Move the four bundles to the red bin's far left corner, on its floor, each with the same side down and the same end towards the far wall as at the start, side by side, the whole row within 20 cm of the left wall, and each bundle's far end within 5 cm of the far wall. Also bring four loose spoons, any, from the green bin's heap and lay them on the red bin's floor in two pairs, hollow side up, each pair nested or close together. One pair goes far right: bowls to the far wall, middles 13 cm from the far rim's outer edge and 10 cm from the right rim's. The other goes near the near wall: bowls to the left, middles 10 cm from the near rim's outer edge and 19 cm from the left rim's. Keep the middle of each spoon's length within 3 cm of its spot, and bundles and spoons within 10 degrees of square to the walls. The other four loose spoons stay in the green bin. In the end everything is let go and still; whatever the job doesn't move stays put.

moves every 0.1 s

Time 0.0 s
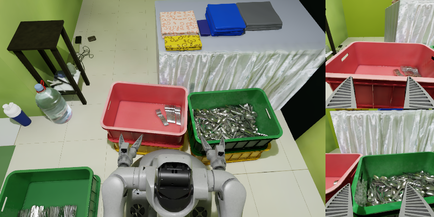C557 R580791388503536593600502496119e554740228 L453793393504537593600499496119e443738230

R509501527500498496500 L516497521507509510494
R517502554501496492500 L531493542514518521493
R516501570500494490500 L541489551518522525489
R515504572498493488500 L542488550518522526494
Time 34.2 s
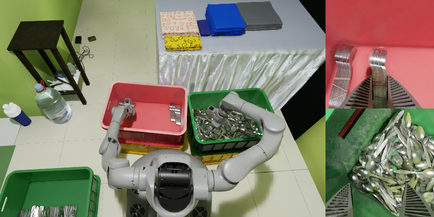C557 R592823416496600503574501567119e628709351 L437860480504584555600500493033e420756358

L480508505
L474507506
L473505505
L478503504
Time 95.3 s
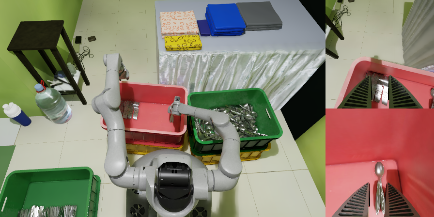C557 R524845472498587550598511485037e583741373 L432775494494589545599500514039e429687379

R501496503
hold
hold
hold
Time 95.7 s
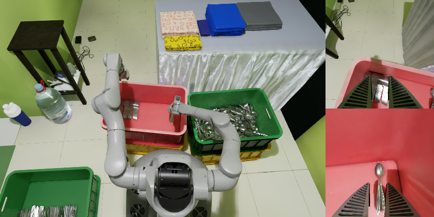C557 R524845472498587550598512484037e583741373 L432775494494589545599500514039e429687379

hold
hold
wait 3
R491473508503491499500
R482446517507482499500
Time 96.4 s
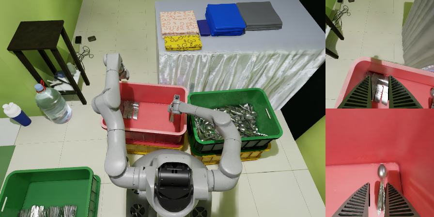C557 R521838473494585552599511494037e586738373 L432775494494589545599500514039e429687379

R488430523509479500500
R499428522509479500500
R516429520509480500500e540468496
R528431518509481500500e543472490
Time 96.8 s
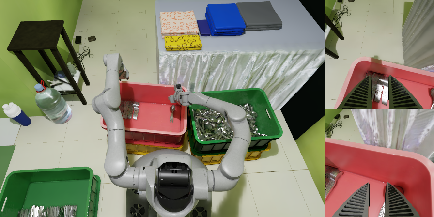C557 R521810481477578558596510526037e599724374 L432775494494589545599500514039e429687379

R546446510507483499500
R557452506506484499500
R568469501504487498500
R573482496503489497500
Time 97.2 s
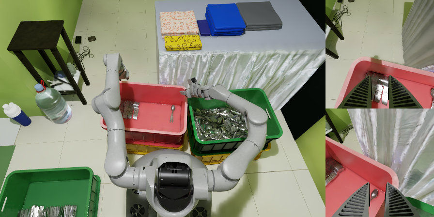C557 R543795481465575557587504549037e616715364 L432775494494589545599500514039e429687379

R572501489502491497500e536505468
R570513486501492497500e531513468
R565535476498492497500
R560542474498492496500
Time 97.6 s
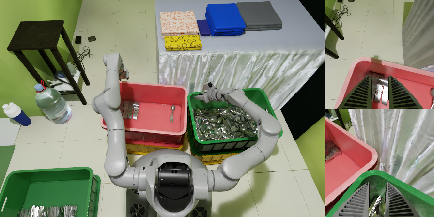C557 R570802474462576552580498561037e627718352 L432775494494589545599500514039e429687379

R552544474498492495500
R546547472498491495500
R541549470498490495500
R539551469498489494500e505520484
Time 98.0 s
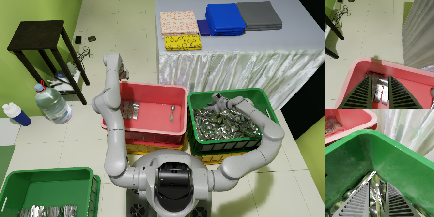C557 R588821462462581545569493572037e631723345 L432775494494589545599500514039e429687379

R533545471498490494500e503519487
R528543470497491495500
R515524482498495498500
R504509493
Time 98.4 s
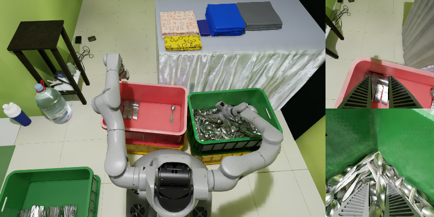C557 R597833453463584539562491578037e632728342 L432775494494589545599500514039e429687379

R499501499
R500501499
hold
R498501499
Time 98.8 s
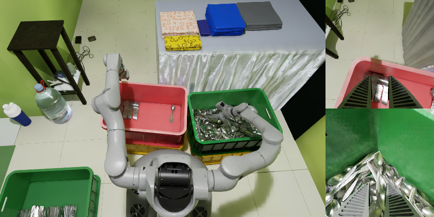C557 R597834453462584539562491578037e631728342 L432775494494589545599500514039e429687379

hold
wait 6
R497515504500500500495
R494531509500500500495
R491538510500500499494
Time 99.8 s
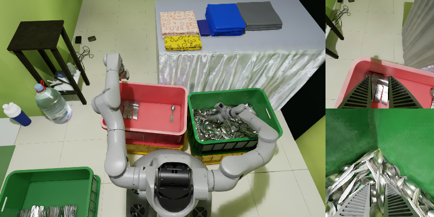C557 R596842455462584539562492578031e629732345 L432775494494589545599500514039e429687379

R490538511501499499494
R490528509501499500494
R491519506
R493511506
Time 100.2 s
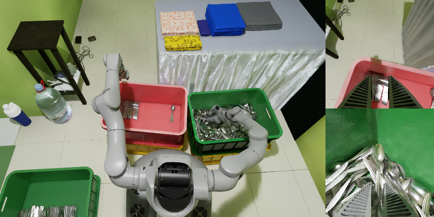C557 R593852458463584539561491579025e623739349 L432775494494589545599500514039e429687379

R494508505
R496504503
R497500502
R499498502500500500495
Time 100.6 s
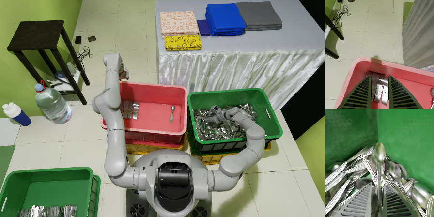C557 R592854459462584539561491579023e621740350 L432775494494589545599500514039e429687379

R499498503500500500495
R500498503500501500494
R500498502500501500494
R500499501500500500494
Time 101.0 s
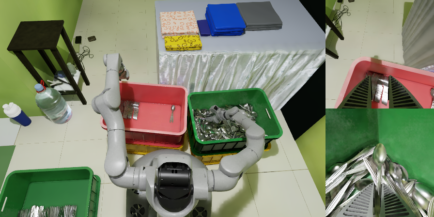C557 R592854459462584538561492579014e621740351 L432775494494589545599500514039e429687379

R502498502501500500495
R501498502501500500495
R500499501500500500495
R500500501500500500495
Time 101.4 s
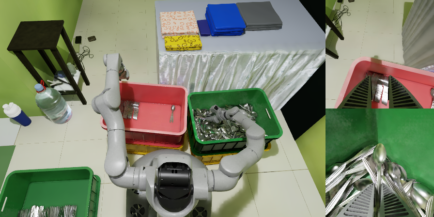C557 R592854459462584539561491578012e621740350 L432775494494589545599500514039e429687379

R501488499500500500507
R502476497
R507471497e516486489
R509471496e515488488
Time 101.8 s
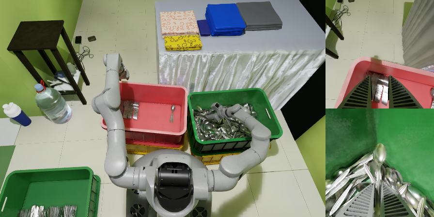C557 R592844459462584539561491579012e625736348 L432775494494589545599500514039e429687379

R506485494
R505497497
R502500499
R502501499
hold
R502501500
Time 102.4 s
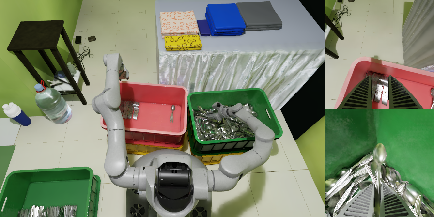C557 R593841458462584539561491578012e627734346 L432775494494589545599500514039e429687379

hold
hold
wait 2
R497472495498501501500
R494444491496501502500
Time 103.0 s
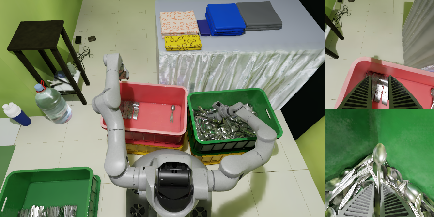C557 R592836456462585536562494579012e628731346 L432775494494589545599500514039e429687379

R488427499499501503500
R483426504501502503500
R472433505502500502500
R463438507502498501500e499487506
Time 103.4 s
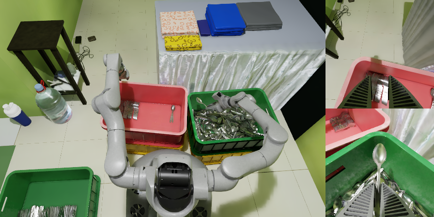C557 R583808458460583538562495578012e632721345 L432775494494589545599500514039e429687379

R451448506503496500500e494493513
R444466497501494499500
R435479492501492499500
R430480494502491500500
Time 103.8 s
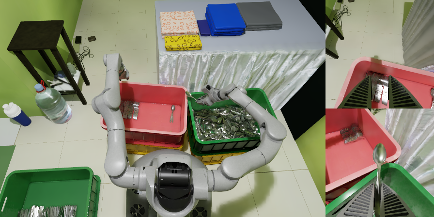C557 R564794459458583537557492582012e629718350 L432775494494589545599500514039e429687379

R428490489501490500500
R428496487500489499500e475509526
R428505483500489500500e472514525
R429521476498490500500
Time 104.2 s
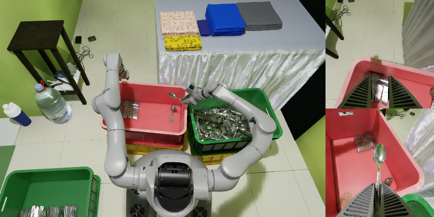C557 R533792455453583532543490590012e618721362 L432775494494589545599500514039e429687379

R432526476497491499500
R432526478497492500500
R436533477497493500500
R438538476496494500500e458529514
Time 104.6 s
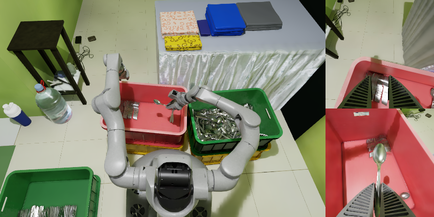C557 R507802449451584525534492594012e605727370 L432775494494589545599500514039e429687379

R441543476496494500500e456532510
R443548475496495500500
R445549476496495500500
R445549477497495501500
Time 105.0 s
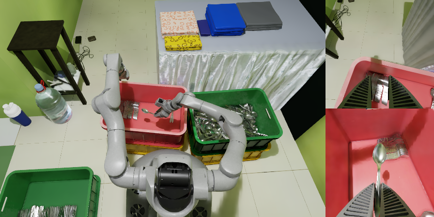C557 R486820442450585517528497596012e588738373 L432775494494589545599500514039e429687379

R445549478498495501500
R446550477499494502500
R447550478501493503500e456532484
R448551477501493503500e454533479
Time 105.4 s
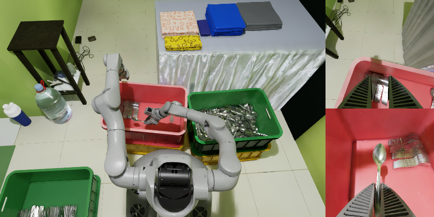C557 R466840437447584515520496598012e571749370 L432775494494589545599500514039e429687379

R452547475501494504500
R457543478503493505500
R469537483502495504500
R477532486501496504500
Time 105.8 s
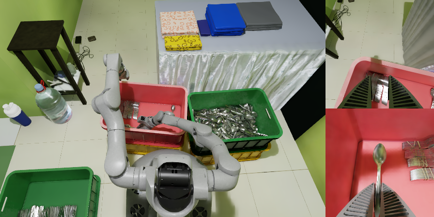C557 R452856432442580513514493599012e556757362 L432775494494589545599500514039e429687379

R487526491501497502500
R494522493
R496511495
R497504496
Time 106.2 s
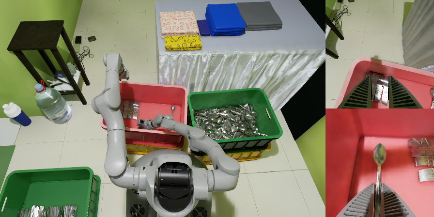C557 R450863430441580513512493599012e549760358 L432775494494589545599500514039e429687379

R498501498500500500514
R499502498500500500511
R499502498500500500506
R499501498
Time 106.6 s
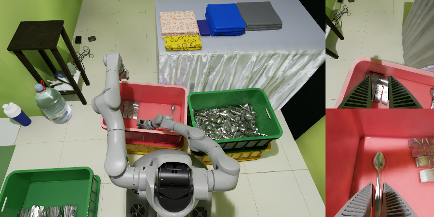C557 R449863430441580513512493599022e549760358 L432775494494589545599500514039e429687379

hold
hold
R505488500500500500507
R508474499500500500507
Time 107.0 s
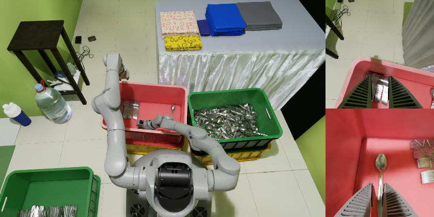C557 R449860428441580512511493599026e553759360 L432775494494589545599500514039e429687379

R512460502500500500513
R513453504500501500510
R509469505501501500505e521495508
R505488505e506501500
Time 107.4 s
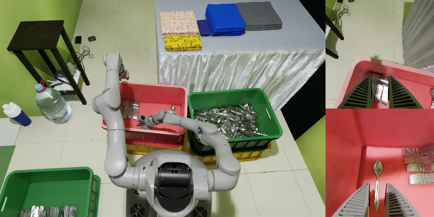C557 R453846429441579513512492599037e565756365 L432775494494589545599500514039e429687379

R502501498
hold
hold
hold
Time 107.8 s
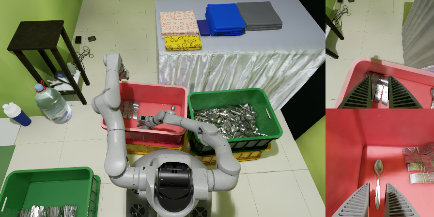C557 R453847429441580513512493599037e566756365 L432775494494589545599500514039e429687379

hold
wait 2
R523484505499496497500
R546469510499492493500
R559460520501492491500
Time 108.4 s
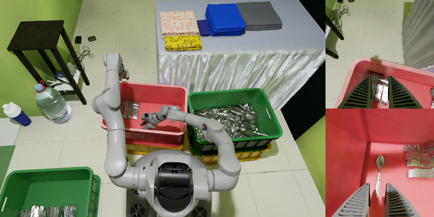C557 R464840429445583507504495600037e572750369 L432775494494589545599500514039e429687379

R560458520502492491500
R560458519502493490500
R560458517502494490500e530467511
R559457516503495491500e530469507
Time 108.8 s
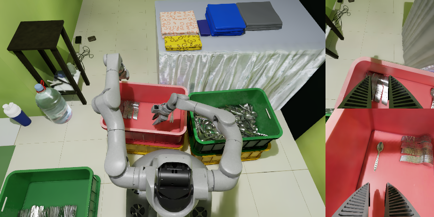C557 R488824433456590502493494600037e585736374 L432775494494589545599500514039e429687379

R559458512502496491500
R560459511502496491500
R560458512503497491500
R561460510504497490500
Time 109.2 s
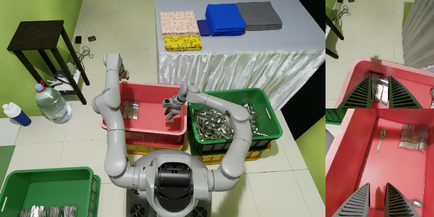C557 R512809434468595501486494599037e597723375 L432775494494589545599500514039e429687379

R562462508503498489500
R564467506503498489500
R566471506504498489500
R567480502504498489500
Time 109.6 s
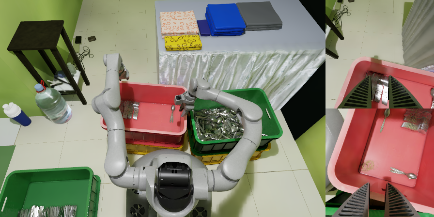C557 R538798434485599503482494598037e608711371 L432775494494589545599500514039e429687379

R568486500503498489500
R567500496502498489500
R566510494503497489500e525484481
R559526489501496489500e520489483
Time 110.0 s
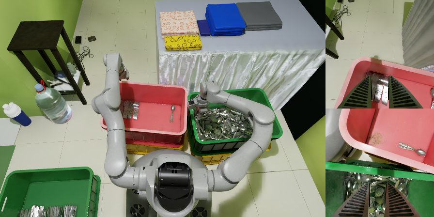C557 R566802430502600504477496597037e618706363 L432775494494589545599500514039e429687379

R551530492502495489500
R544542487501494490500
R539549483500493491500
R535554480499492492500
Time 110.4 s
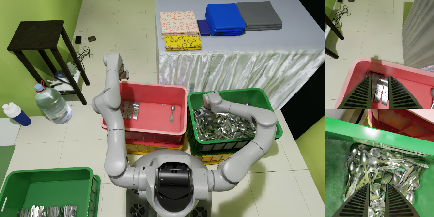C557 R585819425516598507469499595037e623709358 L432775494494589545599500514039e429687379

R531554478498492492500e504511495
R527548479498493494500e503509496
R522540485500493495500
R511523491500496498500
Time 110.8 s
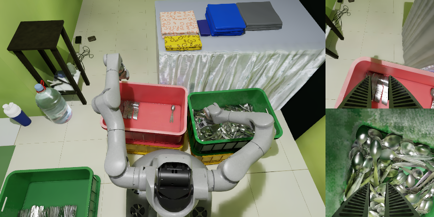C557 R596836418524597507460503592037e624713356 L432775494494589545599500514039e429687379

R502509494
hold
hold
hold
hold
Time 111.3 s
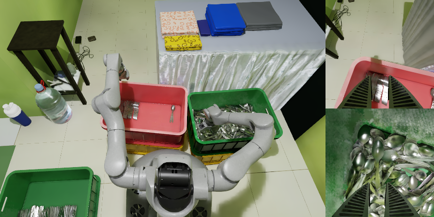C557 R596837417524597507460503592037e624714356 L432775494494589545599500514039e429687379

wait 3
R504515500500501500495
R507530500500501499495
R507535498499501499494
R505533499499501500494
